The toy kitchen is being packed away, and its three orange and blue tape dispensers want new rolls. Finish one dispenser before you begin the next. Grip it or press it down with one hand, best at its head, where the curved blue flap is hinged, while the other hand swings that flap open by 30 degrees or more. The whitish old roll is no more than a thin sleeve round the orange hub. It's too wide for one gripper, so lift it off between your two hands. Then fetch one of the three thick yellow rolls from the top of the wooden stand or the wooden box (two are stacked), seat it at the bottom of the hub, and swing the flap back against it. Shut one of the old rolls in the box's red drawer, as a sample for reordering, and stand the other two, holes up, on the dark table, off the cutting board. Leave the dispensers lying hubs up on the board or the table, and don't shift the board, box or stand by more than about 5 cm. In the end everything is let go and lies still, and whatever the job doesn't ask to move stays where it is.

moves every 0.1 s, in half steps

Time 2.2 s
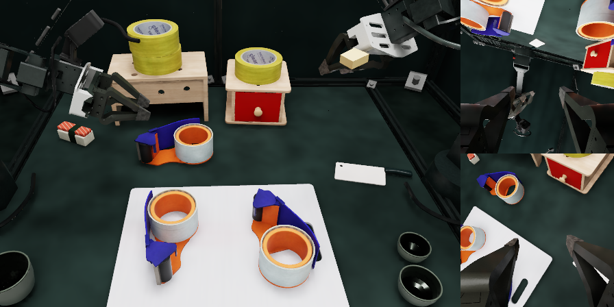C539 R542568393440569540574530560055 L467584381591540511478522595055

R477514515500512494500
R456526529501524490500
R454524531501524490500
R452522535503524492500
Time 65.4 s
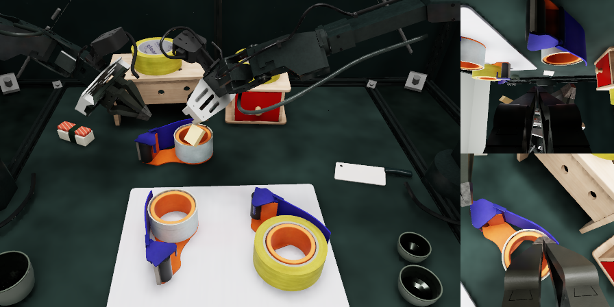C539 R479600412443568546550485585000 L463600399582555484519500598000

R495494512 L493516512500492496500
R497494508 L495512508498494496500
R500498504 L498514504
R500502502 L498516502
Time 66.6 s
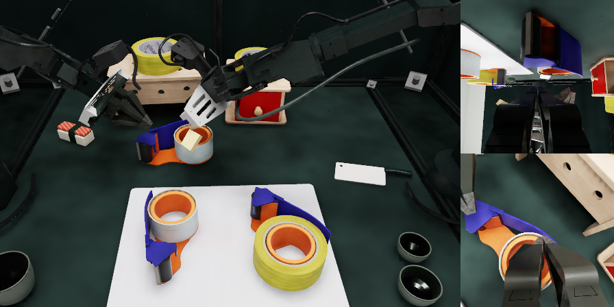C539 R478603413443568546551486585000 L462606400583554486516500599000

R506496500
R504492500
R502492500
R502488500
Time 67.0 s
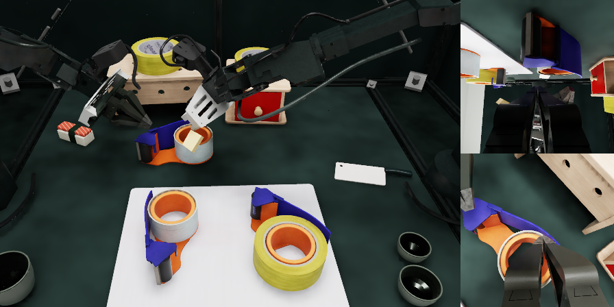C539 R479603413443568546551486585000 L462606400583554487515501599000

R502494500
R500496500
hold
hold
R500530504 L490528499
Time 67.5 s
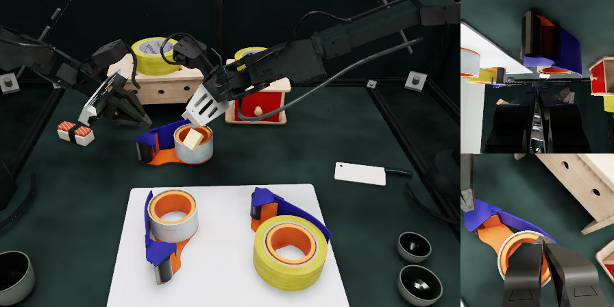C539 R479603413442567546552486585000 L462606400584553487516500599000

R500558506 L482556501
R500558504 L486558501
R502548502 L494544500
R500528500 L498528498
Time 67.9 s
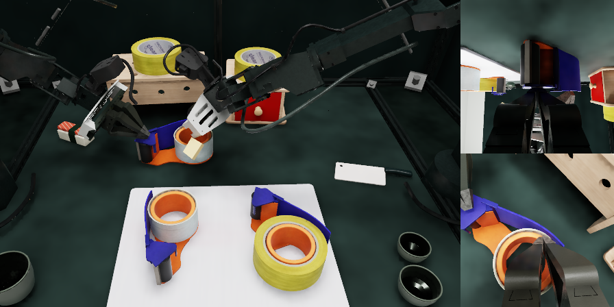C539 R479609414441567546552487584000 L460612401584552487516499599000

R502520500 L498520498
R502516500 L496520496
R502516500 L494518496498500506500
R493516514 L494518496498500506500
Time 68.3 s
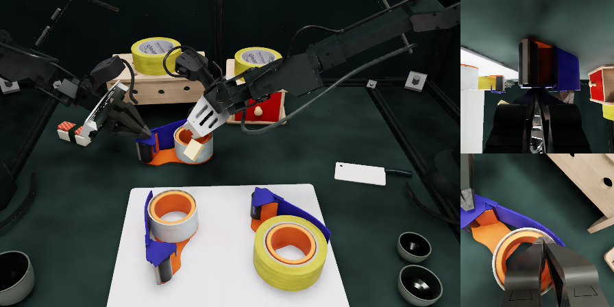C539 R479609414441567546552487585000 L461612401585551488515498599000

R486516527 L494518496498500506500
R480508537 L494516496498500506500
R473500540 L494516496498500506500
R468500536 L494518496498500506500
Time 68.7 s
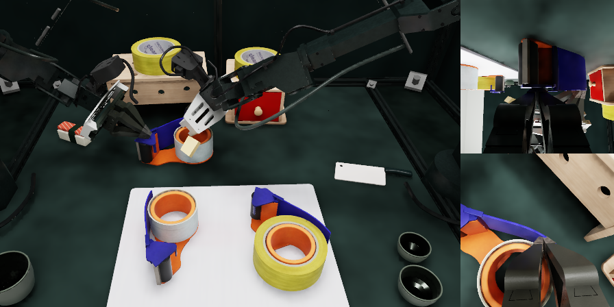C539 R476611420443568546552486584000 L461612401585551488515499599000

R466504534 L494518496498500506500
R462506530 L494518496498500506500
R458504527 L494518496498500506500
R457502521 L494518496498500506500
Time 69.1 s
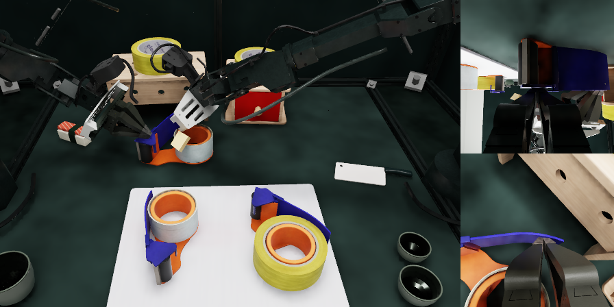C539 R471613425443568546552486584000 L461612401585551488515499599000

R457500519 L492518495497502508500
R469496512 L492518493497502508500
R482496503 L494518496498500506500
R496462498 L492482495498500506500
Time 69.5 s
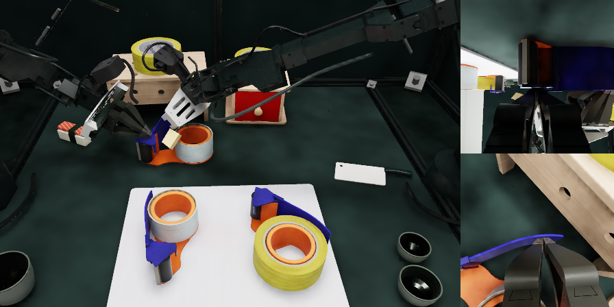C539 R467613427443568546552486584000 L461612401585552488515500599000

R504428496 L494444496498500506500
R523420485 L503430492493504510500
R535424478502502506500 L514426495491508509500
R548450467502502504500 L519446487485510517500
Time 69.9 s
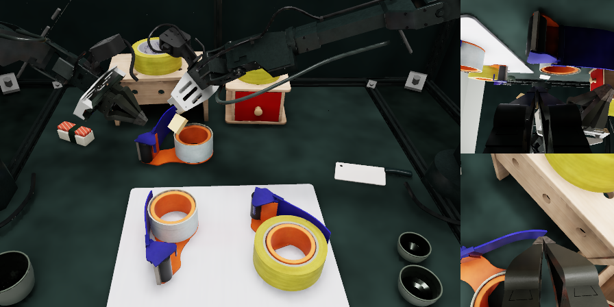C539 R472603426444568547554486583000 L460603400581556483514509599000

R551468457500502502500 L519462483482510523500
R551478449500502502530 L519476485482506529532
R554484447502504502530 L517484489482502533532
R551490449504506504521 L514492493484498537523
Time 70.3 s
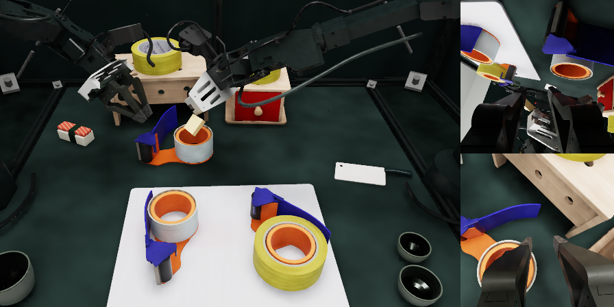C539 R481601421445568549557487581026 L462599397572565474513524596027

R549494449504504504500 L514498499485494539505
R547498455504504504500 L514502505490492537500
R543500457506504504500 L513504509494490538500
R541504461506504504500 L515504513496484538500
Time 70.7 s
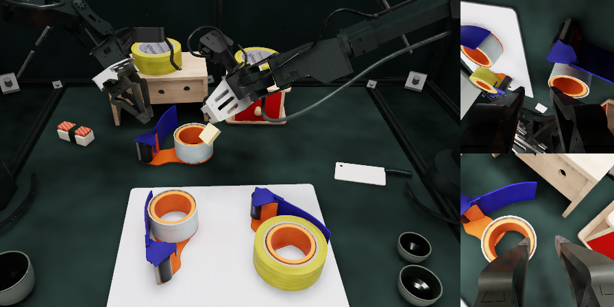C539 R491600413445565553562489578029 L463600397553580471496536593032

R537504460506502506500 L517504515500482536500
R531504462505502508500 L519506519504480534500
R528506466505502508500 L521504523506478532500
R524508467505502508500 L522506525508476531500
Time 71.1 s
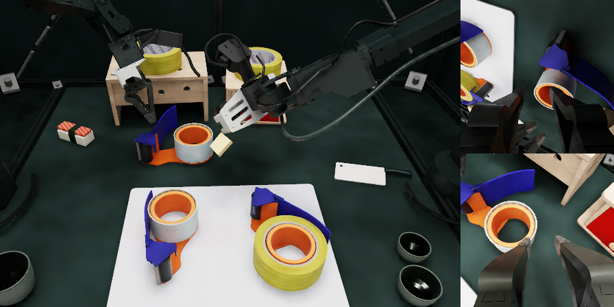C539 R496601408443560556566492575029 L464602400538590477474534591032

R520506467505502508500 L522506529510474531500
R516508469505500510500 L526504530514472527500
R510508469505498512500 L530502532517472523500
R506510470507498512500 L534502532519470519500
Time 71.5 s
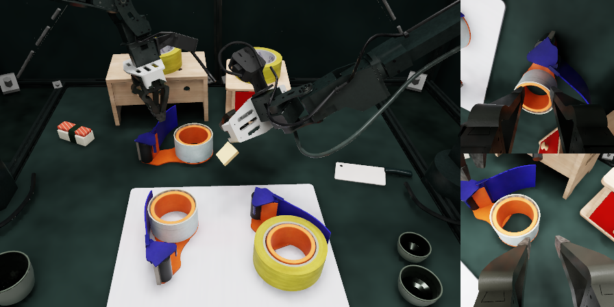C539 R499602404440555558568497574029 L466604405523597488451522585032

R500512472507498510500 L536504534521468517500
R488520471505496510500 L540508535523468516500
R480528473503494510500 L540508533525470512500
R485526481504496504500 L533504522520482505500
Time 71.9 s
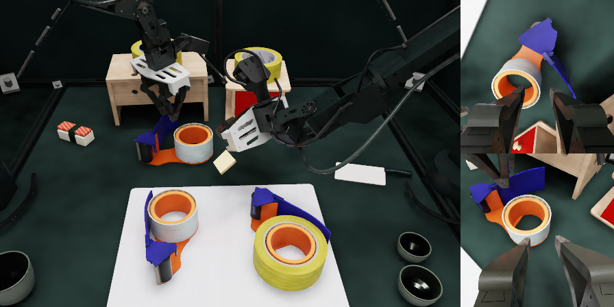C539 R497603400435549558567503574029 L470607410513599503433506574032

R485524487504496500500 L529506516514490501500
R484524493 L525510512512492499500
R483522491 L523512512510492497500
R480514493 L524508508510494497500
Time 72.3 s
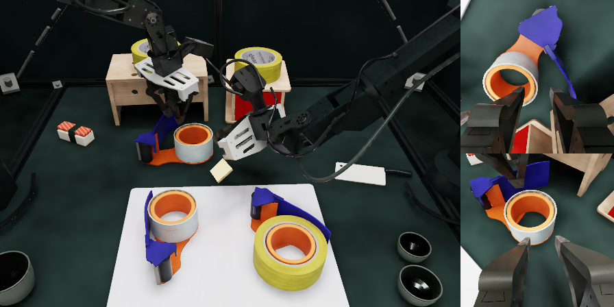C539 R496607400435549558567502574029 L472610412511599508428502570032

R478510493 L522510507510494499500
R480510495 L520510505510496499500
R480510495502498502500 L520506505508496497500
R482510497 L520506505508496497500
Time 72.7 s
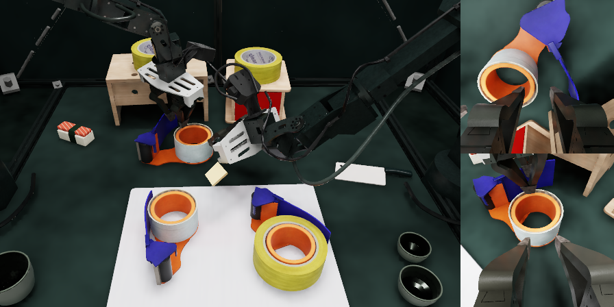C539 R493608399434548557566502575029 L473613413509599512425499566032

R486506497 L516502505506498496500
R490504497 L514498501
R492502497 L512494501
R492500499 L512496499
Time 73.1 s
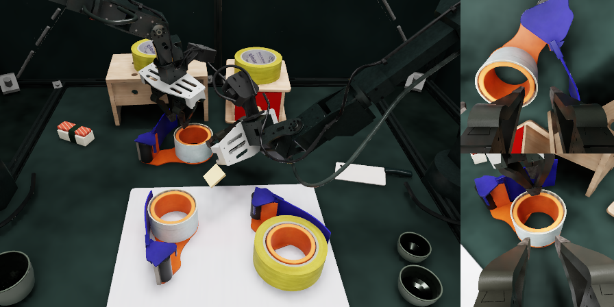C539 R492609399433548557566502575029 L474613413509599513425498566032

R494502500 L512496501
R496500500 L510496501
L508494501
L506496502
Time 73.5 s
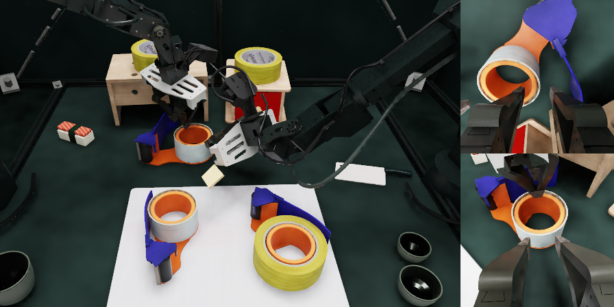C539 R492609399434548557566502575029 L475613413510598514425498566032

L504496502
hold
hold
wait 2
R502518498 L504520500
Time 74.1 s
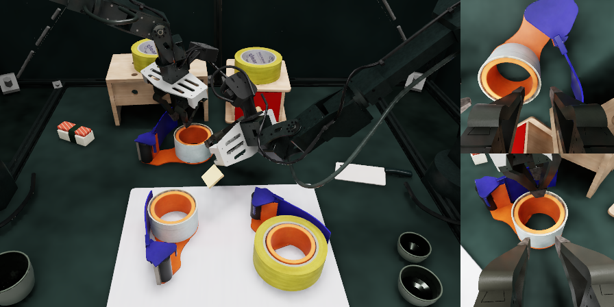C539 R492609399434548558566502575029 L475613413511598514425498566032

R504538496 L508540503
R504546496 L504548500
R508548499 L496548498
R508536499 L492534497
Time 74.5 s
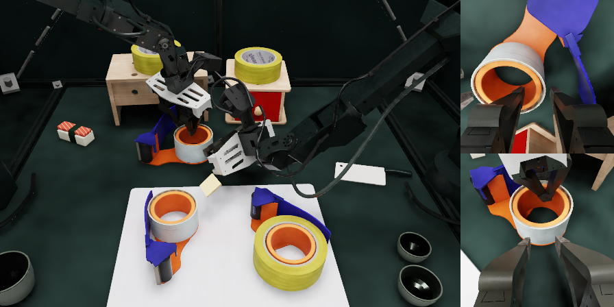C539 R491615399433547558566503575029 L477619414512598515425499566032

R510524497 L490524497
R508514501 L492516493
R506512504 L495512492
R499508514 L503510484
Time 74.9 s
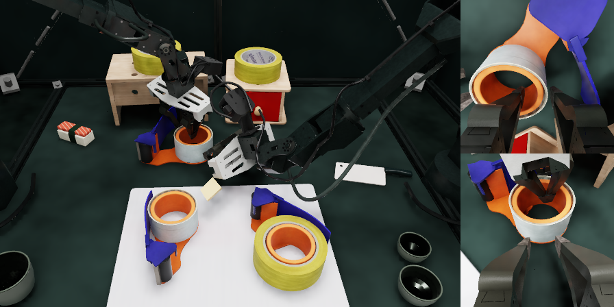C539 R491616399433547558566502575029 L478620414512598515425499566032

R493508522 L507510478
R492506526 L509506479
R492502528 L511502483
R495502518 L507502490
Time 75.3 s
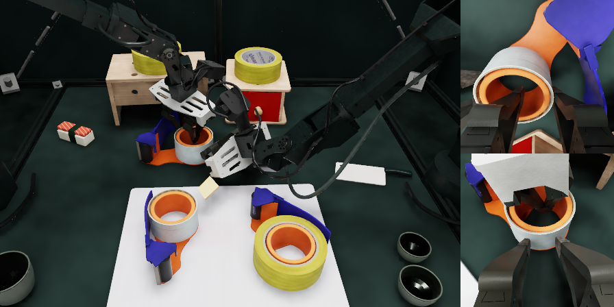C539 R489617401433548557565502576030 L479621412510598515425498566032

R497500516 L505500490
R501486516 L505488488
R501470516 L505472488
R501446516 L507448488
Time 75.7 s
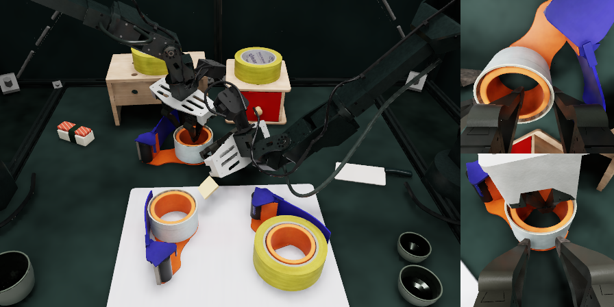C539 R489616401433548556565500576030 L479620411509598515424497565033

R501426516 L507428488
R501414518498504504500 L507416488
R501414516498504504500 L507414488
R501438516498504506500 L507440488
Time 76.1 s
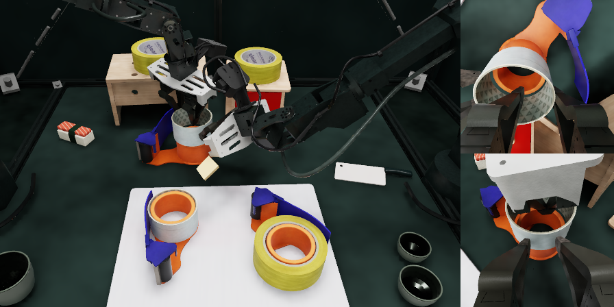C539 R489604401433548556564500577030 L479609412508599515424496565033

R501464516498506506500 L507464488
R501482516 L507480488
R501486516 L507484488
R501486516 L507488490
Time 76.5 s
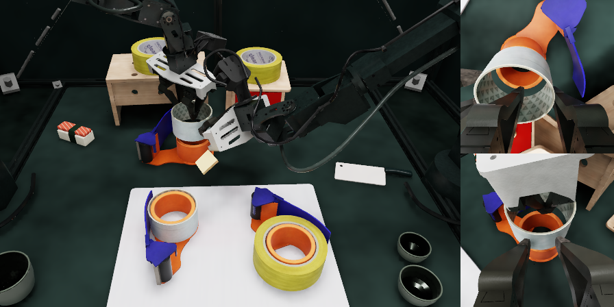C539 R489603401433548557565502576030 L479606412509598515424497565033

R501486516 L507492490
R501486516 L507492490
R501486516 L507492490
R501486514 L500492498500502498468
R501486514 L494492504500502498468
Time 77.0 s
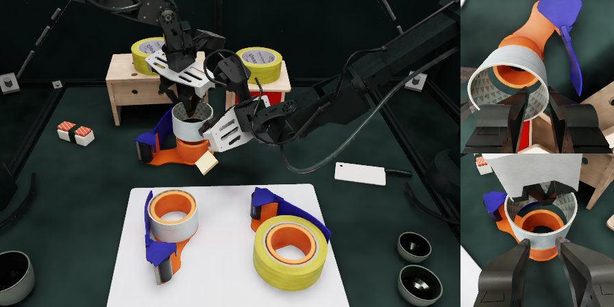C539 R489603400433549557565502576030 L477606413508598516424496565012

R501484512 L492492501498502496480
R501482512 L494494496498504496500
R504484506 L490496501
R504486500 L486496507
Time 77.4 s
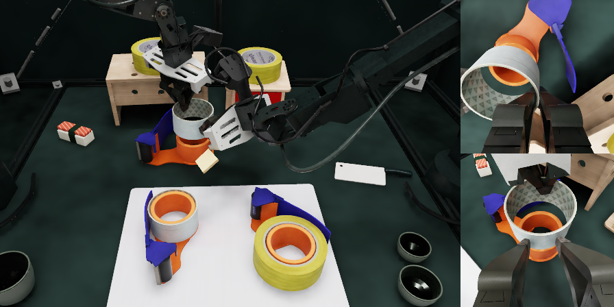C539 R490602401434548557566502575030 L476605414510598515426497567001

R523478481 L488492507
R544472465 L488490507
R540478465 L490494507
R523462487500500498500 L466484496
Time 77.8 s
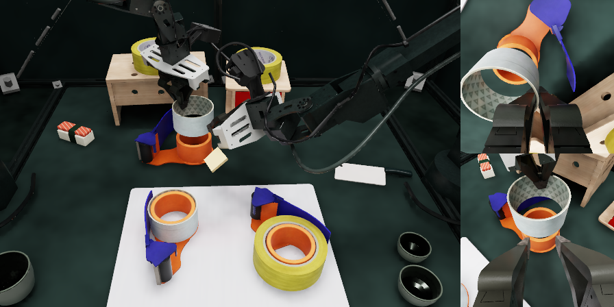C539 R494597396433547558567502575030 L476603413511598514426499567001

R507444514502506496500 L445472486500500502500
R500428528500510498500 L429464477500502502500
R499426546496516498500 L422474473500504504500
R502434560494520496500 L418480471500506504500
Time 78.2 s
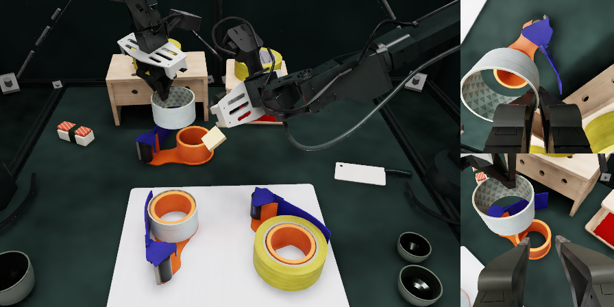C539 R494588400439549562570499571030 L466595409513598514427500568001

R504440566492524495500 L418486471500506504500
R507450573490524493514 L416492471500506504500
R509458573487522491514 L414500468500508506500
R509468575487520489508 L416506469500508506500
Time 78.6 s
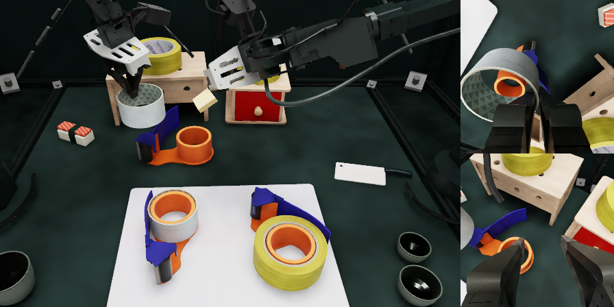C539 R495580412451556567579498561043 L453591403515598514431500572001

R511474573485520491500 L416514467497508508500
R511484571483520489500 L416520467497510508500
R514490569483518489500 L418526467499510508500
R513494571481516489500 L420536467499512508500
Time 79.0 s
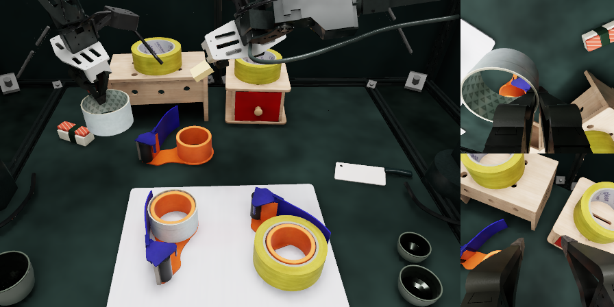C539 R498577425463566566586496552043 L440591396516598513436500577001

R515498571479514491500 L420544467497514508500
R515500571479514491500 L424548469497514508500
R517504571476514492500 L430560471497514508500
R517506571476512494500 L436572474497514508500
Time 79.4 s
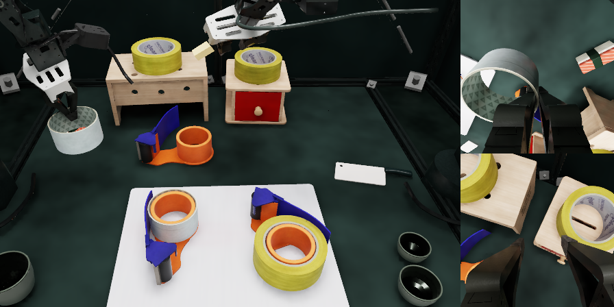C539 R501578437473576559589497545043 L429597390517598512444500583001

R518508567476510494500 L441576476499514508500
R518518567476510496500 L471584490499512508500
R520530567476508498500 L498592502497510508500
R518532563478508499500 L512588507497508508500
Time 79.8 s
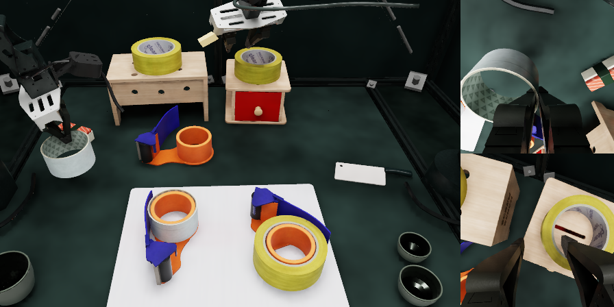C539 R505583449480585549592499540043 L426608388519597511452500587001

R509518541486504501500 L504588506497504510500
R501502516494502504500 L494588504497500510500
R494496500 L486572501497500510500
R494494498 L484554501497498510500
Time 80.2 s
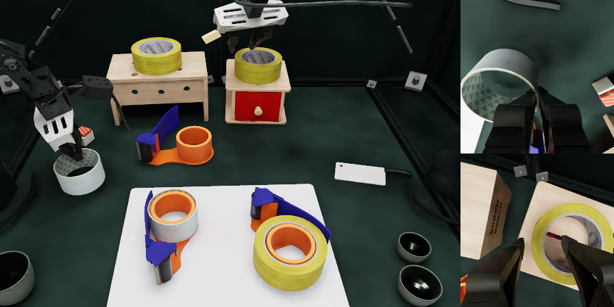C539 R506585453481587545593501537043 L428618389519598511453500588001

R494494500 L484536501497498510500
R494494500 L484526499497498508500
R496494500 L482522499497498508500
R498496500 L482522499497498510500
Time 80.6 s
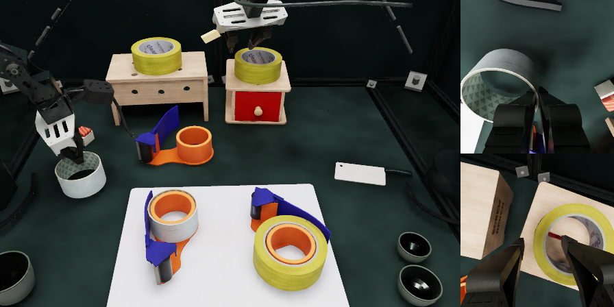C539 R506585453480587545593501538043 L428620389519598511453500588001

R498496500 L484520499497498510520
R500496500 L484520499497498508520
R500496500 L486516499497498508514
R500496500 L490510501
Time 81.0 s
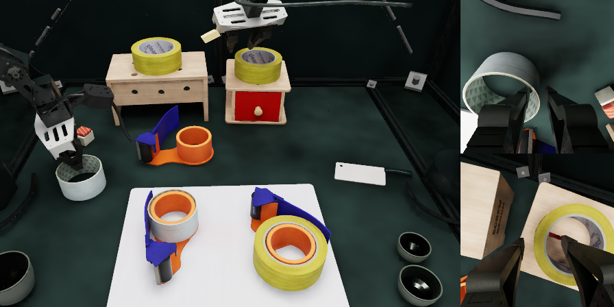C539 R506585453480587545592501538043 L426622389516598510453499588020

R500496500 L494504502
R500496500 L496502502
hold
L498470502
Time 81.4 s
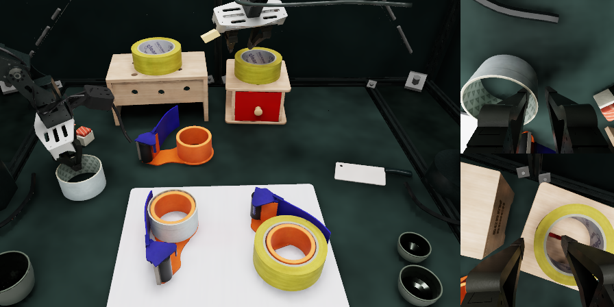C539 R506585453480587545592502538043 L425622389515598509452499588020

L500440500
L506418502
L537430492508508493500
L563448484515512489500
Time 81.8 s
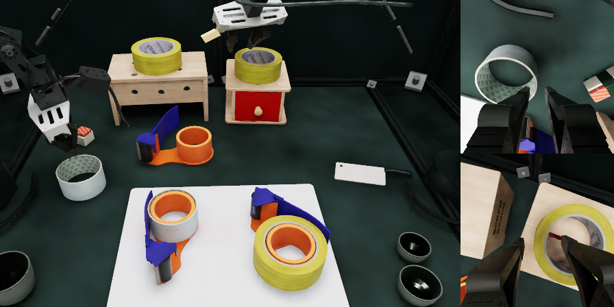C539 R506585453480587545592502538043 L427612388515598511452497588020

L582460473519520487500
L563470480513516491500
L562472472511514489500
L566470464511514485500
